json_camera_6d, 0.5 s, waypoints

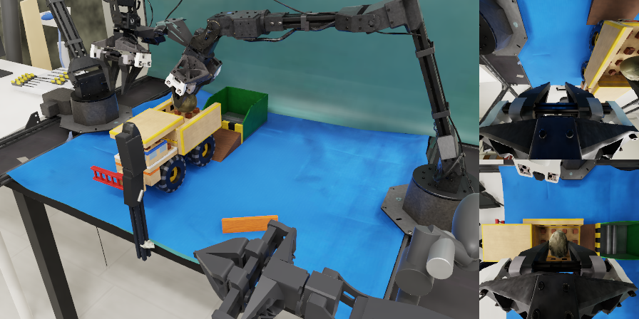R -131 -141 963, -44 62 65, 48 -45 76, 38. L -291 -173 998, -13 95 30, 87 25 -42, 34. Camera 546, 0 -86 -51
{"right": {"position": [-0.131, -0.141, 0.963], "rotation": [-0.759, -0.643, 0.098, 0.476, -0.447, 0.758], "gripper": 0.038}, "left": {"position": [-0.291, -0.173, 0.998], "rotation": [0.470, -0.208, 0.858, 0.873, 0.249, -0.418], "gripper": 0.034}}

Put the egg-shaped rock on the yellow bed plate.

{"right": {"position": [-0.130, -0.124, 0.972], "rotation": [-0.762, -0.638, 0.107, 0.481, -0.447, 0.754], "gripper": 0.000}, "left": {"position": [-0.291, -0.174, 0.998], "rotation": [0.470, -0.209, 0.858, 0.874, 0.250, -0.418], "gripper": 0.034}}
